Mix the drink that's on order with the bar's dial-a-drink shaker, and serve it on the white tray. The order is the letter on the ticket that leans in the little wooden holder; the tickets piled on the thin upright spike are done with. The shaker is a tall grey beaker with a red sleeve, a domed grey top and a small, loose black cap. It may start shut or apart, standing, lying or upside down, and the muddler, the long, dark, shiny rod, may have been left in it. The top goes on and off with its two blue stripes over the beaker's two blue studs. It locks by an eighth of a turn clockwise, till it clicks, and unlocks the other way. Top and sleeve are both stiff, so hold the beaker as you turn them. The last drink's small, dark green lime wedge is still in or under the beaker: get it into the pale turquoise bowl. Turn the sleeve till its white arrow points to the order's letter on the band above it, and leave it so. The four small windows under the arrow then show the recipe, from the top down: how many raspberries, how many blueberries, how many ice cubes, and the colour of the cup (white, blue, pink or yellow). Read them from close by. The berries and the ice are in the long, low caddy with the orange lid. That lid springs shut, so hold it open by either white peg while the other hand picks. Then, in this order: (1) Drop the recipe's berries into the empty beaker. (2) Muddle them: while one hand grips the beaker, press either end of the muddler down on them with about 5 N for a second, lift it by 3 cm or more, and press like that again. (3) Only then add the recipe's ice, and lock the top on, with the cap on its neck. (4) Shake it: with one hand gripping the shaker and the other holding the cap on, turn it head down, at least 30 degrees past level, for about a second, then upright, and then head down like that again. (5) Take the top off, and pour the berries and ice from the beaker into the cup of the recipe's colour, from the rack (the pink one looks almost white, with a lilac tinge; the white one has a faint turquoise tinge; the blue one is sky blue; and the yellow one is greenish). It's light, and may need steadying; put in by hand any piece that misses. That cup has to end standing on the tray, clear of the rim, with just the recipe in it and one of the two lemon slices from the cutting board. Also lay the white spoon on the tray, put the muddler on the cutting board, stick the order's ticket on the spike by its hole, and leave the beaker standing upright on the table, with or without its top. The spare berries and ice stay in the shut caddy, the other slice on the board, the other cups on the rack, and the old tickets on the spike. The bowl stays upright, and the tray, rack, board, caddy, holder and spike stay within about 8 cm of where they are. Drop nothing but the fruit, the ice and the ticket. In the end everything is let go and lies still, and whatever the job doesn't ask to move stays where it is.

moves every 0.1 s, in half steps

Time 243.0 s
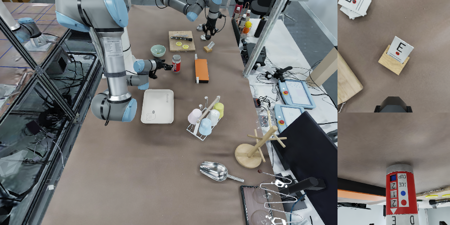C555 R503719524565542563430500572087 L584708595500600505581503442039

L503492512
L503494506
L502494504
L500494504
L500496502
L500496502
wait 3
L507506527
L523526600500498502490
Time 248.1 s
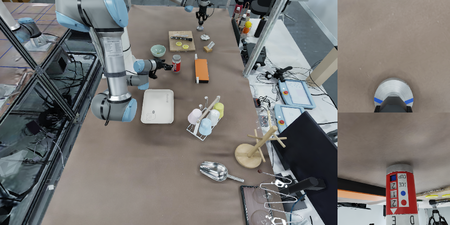C555 R503719524565542563430500572087 L584733701501600501582500443039

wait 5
L500504500
L500506500
L500506500
L500506500
L502506500
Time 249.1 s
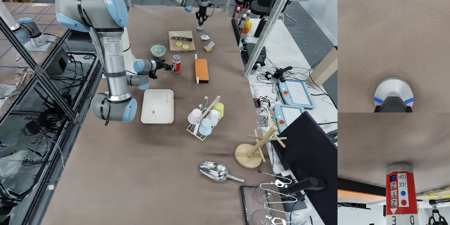C555 R503719524565542563430500572087 L584733701501600501582500443039

L502506500
L502508500
L502508498
L502508498
L502508498
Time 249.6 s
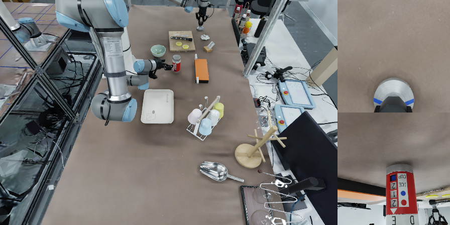C555 R503719524565542563430500572087 L584734701501600501582500443039

L502506500
L502506500
L502506500
L502508498
L502508498
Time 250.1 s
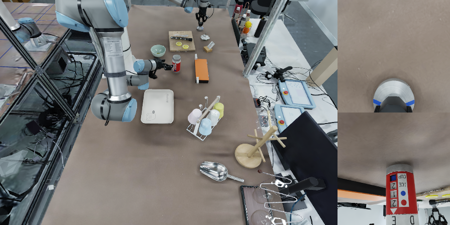C555 R503719524565542563430500572087 L584735701501600501582500443039

L502508498
L502508498
L502506500
L502506500
L502506500
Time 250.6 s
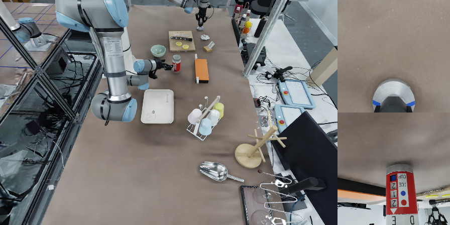C555 R503719524565542563430500572087 L584736701501600501582500443039

L502506500
L502508498
L502508498
L502508498
L502506498
